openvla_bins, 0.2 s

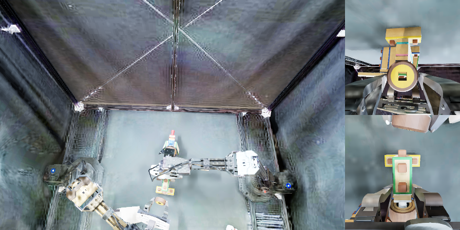R -31 316 1098, -3 52 85, -99 -13 5, 31. L -58 407 1036, 26 -45 85, -96 -25 15, 51. Camera 1246, 2 -44 -90

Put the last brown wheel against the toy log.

128 128 128 128 128 128 0 129 125 137 130 129 129 45
